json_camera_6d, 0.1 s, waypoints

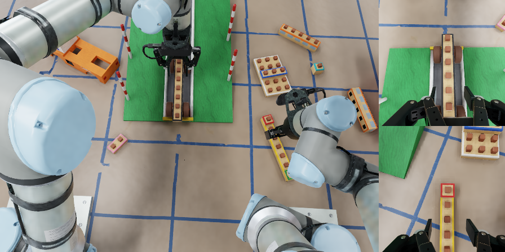R 283 19 896, -8 15 99, 96 -25 12, 62. L -37 -170 914, -1 62 78, -100 -2 0, 53. Camera 900, 1 -39 -92
{"right": {"position": [0.283, 0.019, 0.896], "rotation": [-0.264, -0.957, 0.123, 0.961, -0.250, 0.117], "gripper": 0.062}, "left": {"position": [-0.037, -0.170, 0.914], "rotation": [-0.016, 0.781, -0.624, -1.000, -0.019, 0.002], "gripper": 0.053}}

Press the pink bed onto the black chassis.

{"right": {"position": [0.283, 0.019, 0.896], "rotation": [-0.264, -0.957, 0.122, 0.961, -0.251, 0.116], "gripper": 0.062}, "left": {"position": [-0.050, -0.165, 0.896], "rotation": [-0.015, 0.780, -0.625, -1.000, -0.018, 0.002], "gripper": 0.054}}
